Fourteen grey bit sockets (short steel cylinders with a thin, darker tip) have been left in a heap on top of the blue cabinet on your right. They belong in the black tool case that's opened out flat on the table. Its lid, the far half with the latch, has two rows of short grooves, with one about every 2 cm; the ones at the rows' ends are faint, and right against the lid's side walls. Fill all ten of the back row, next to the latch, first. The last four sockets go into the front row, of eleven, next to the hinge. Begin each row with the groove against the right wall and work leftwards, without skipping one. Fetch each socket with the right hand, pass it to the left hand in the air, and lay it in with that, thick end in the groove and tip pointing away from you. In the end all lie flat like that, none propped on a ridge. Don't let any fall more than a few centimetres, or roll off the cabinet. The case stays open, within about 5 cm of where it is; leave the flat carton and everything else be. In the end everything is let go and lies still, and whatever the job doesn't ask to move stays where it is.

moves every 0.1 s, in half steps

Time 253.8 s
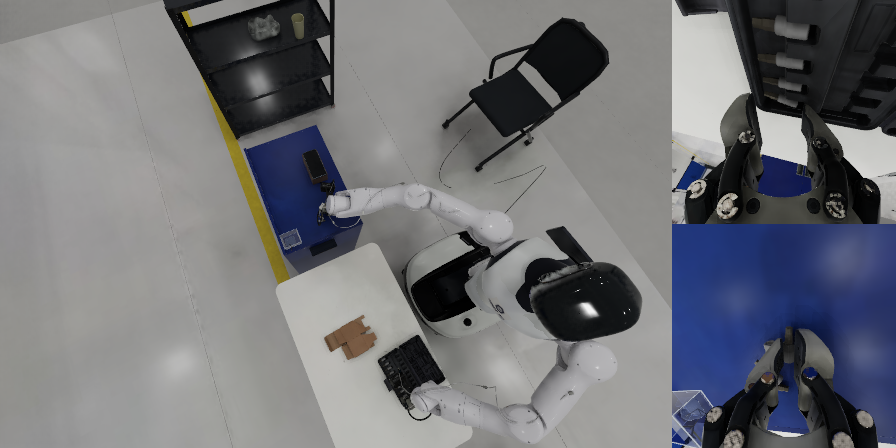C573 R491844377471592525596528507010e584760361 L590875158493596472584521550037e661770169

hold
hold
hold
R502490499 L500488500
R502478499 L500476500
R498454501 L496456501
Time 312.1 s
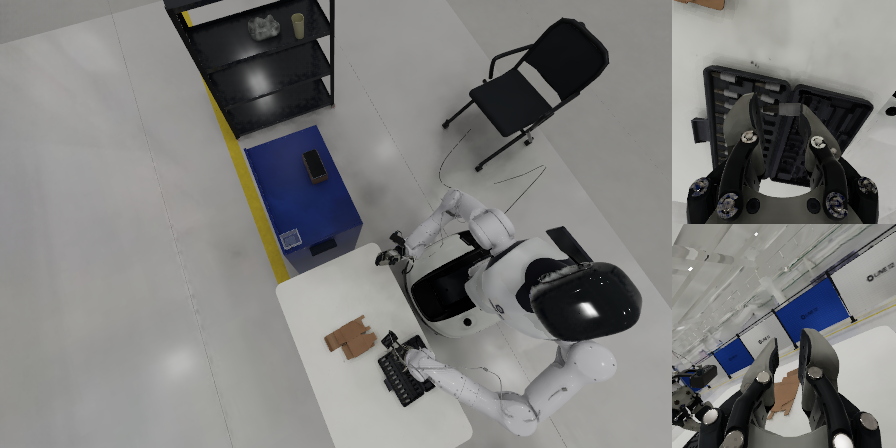C573 R552830307422454458437552558019e644805374 L579861212485598510574505567032e658775175

Re518508492 L517526437478524510490
L516522448484520508490
L511516458487514506490
L509510476492508503490
L506508481494506502490
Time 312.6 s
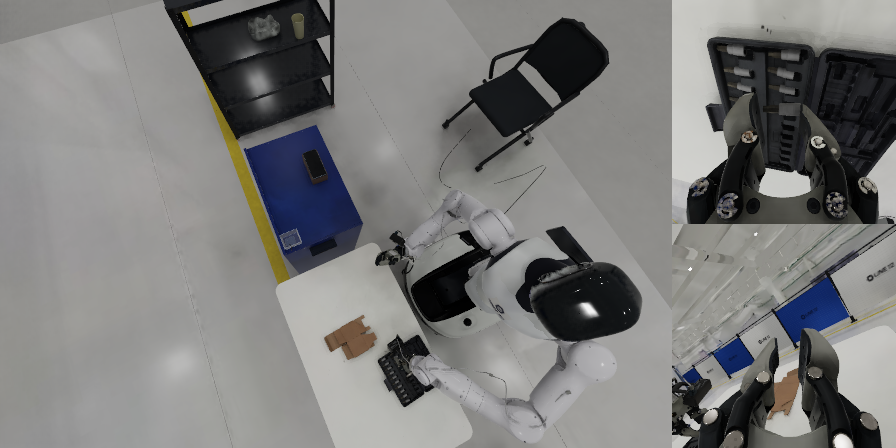C573 R552830308422454458438552559019e645805373 L582866202480598500582517555032e662774170

L504508480495504504490
L506510475494504502490
L506508481
L505508484498504501490
Re513504494 L505506484
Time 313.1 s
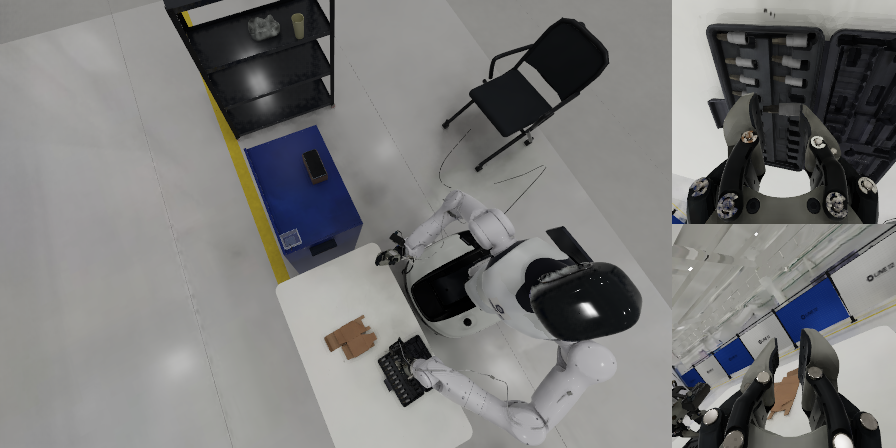C573 R552830307422454458438552558019e646806373 L583867197478598498583520552032e664774169

Re513504494 L505508484496502501490e511510496
L505508484e511510496
L506506494
L502502495
hold
